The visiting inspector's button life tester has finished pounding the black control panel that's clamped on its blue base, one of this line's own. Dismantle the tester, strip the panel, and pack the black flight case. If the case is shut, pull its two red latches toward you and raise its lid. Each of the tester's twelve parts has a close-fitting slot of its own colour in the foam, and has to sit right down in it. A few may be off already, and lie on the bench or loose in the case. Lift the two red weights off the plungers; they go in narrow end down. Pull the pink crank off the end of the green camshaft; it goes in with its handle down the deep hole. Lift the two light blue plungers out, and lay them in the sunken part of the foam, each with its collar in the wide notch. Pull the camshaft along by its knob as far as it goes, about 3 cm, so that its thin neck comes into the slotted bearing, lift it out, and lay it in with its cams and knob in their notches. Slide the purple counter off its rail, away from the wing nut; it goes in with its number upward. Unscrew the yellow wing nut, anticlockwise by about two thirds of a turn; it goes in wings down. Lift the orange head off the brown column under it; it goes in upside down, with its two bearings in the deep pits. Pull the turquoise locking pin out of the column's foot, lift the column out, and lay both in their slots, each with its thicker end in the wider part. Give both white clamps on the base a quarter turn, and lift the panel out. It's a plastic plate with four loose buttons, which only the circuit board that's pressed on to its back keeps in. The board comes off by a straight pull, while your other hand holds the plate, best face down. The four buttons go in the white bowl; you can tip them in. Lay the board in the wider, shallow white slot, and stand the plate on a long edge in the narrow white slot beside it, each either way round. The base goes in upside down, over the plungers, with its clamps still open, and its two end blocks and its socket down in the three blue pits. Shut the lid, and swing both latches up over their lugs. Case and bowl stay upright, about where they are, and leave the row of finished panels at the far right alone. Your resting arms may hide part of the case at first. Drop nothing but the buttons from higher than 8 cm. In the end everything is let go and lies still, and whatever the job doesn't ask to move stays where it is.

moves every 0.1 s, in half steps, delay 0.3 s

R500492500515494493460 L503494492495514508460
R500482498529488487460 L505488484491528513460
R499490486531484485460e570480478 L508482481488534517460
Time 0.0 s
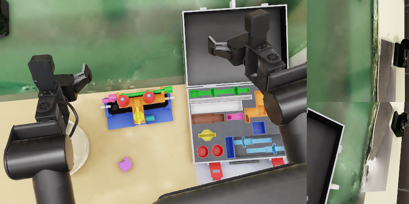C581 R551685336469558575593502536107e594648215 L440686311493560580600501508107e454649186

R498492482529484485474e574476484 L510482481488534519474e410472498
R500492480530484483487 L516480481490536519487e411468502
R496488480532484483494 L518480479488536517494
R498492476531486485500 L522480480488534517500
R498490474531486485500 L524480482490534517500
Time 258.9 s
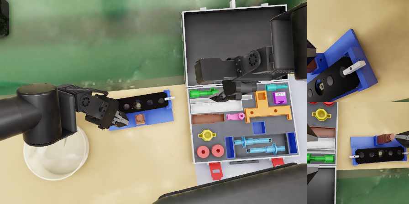C581 R537674290466594496489501599040e625580282 L480705272546587481536501593000e410593243

R459520484497498510500
R461522485497498510500
R445530481499500514500
R438538472497498516500e476556502
R460524480497498510500e486542499
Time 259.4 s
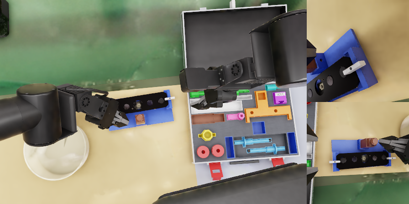C581 R525679286456589494488500599040e620587285 L480705272546587481536501593000e410593243

R462526479497500512500
R450534479498500518500
R450540472494498518500
R468532477495498510500
R476528480497498510500
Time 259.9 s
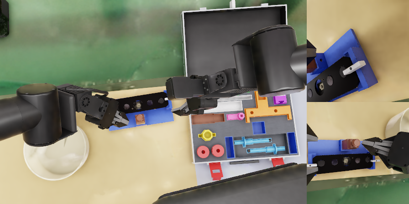C581 R512686282444582493487499599040e616596285 L480705272546587481536501593000e410593243

R477526484499498512500
R484528480497500510500
R485522485497500508500
R487518487497500508500
R491514491497500506500
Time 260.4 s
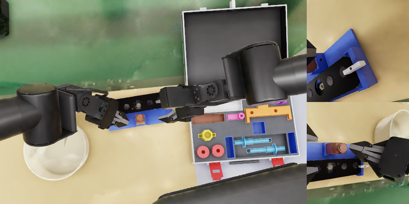C581 R505693278436576491485500599040e612604284 L480705272546587481536501593000e410593243

R493514489497498506500
R491512491
R491514489498500504500
R491510491
R497508494
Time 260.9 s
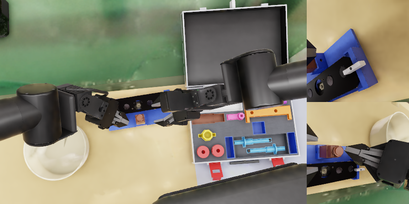C581 R503696276432572489485500599040e612607282 L480705272546587481536501593000e410593243

R496502498
hold
Re505508494
Re505508494
hold
hold
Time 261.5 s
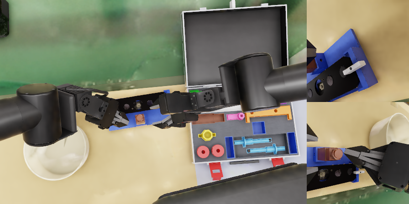C581 R501698275431571489484500599040e611609282 L480705272546587481536501593000e410593243

hold
R484516497 L504518500
R468532495502500502500 L508534499
R459540490 L510544495
R461542491 L510544495
R468532493 L506538497
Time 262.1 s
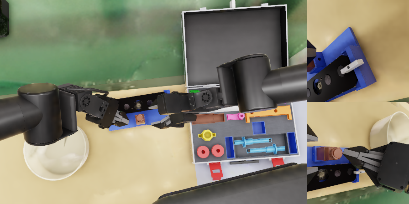C581 R498701275430571489485500599040e608612281 L480708272546587482536500593000e412595244

R476522496 L504534496
R488510499 L502520496
R494502499 L502508496
R498500502500500500460
R498500502500500500460
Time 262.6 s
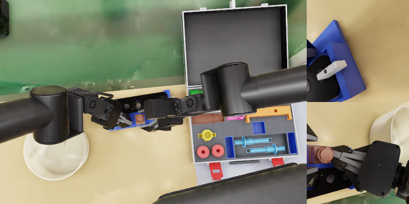C581 R492708273430571489485500599040e601618281 L481716272546587481536501593000e415600246

R498498500500500500473
R498498500500500500475
R498500500500500500475
R498500500500500500475
R498482500
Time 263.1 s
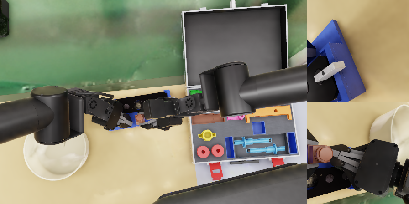C581 R492708274430571489485500599026e601617281 L482716272546587481536501593000e416601246

R498462500
R500452500
R500456500e518488502
R500470500e514494499
R500488502 L498490500
L498482500
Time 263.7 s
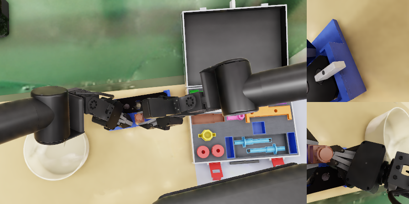C581 R492699273430571489485500599026e602615282 L482716272547587482536501593000e415600246

L498478502
L498480504
L498480502
L498480502
L498480502
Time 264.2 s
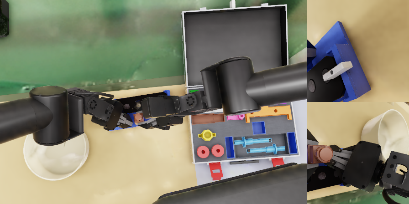C581 R492699273430571489485500599026e604615282 L482713272546587482536500593000e414599245

L498486502
L498492502
L498496502
L498496502
hold
